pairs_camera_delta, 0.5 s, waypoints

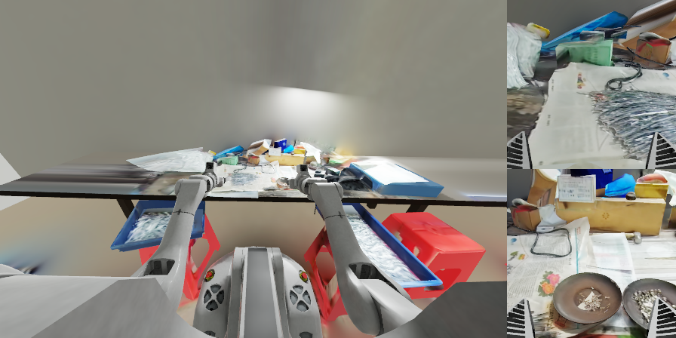R 234 67 879, -3 -2 100, 100 1 3, 119. L -207 56 877, 1 -2 100, 100 1 -1, 119. Base. Camera 555, 1 -89 -46

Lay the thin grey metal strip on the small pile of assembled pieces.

L: position x=+0 y=+0 z=+0 grip=-1 | base forward=+26 left=-2 turn_left=-0.1
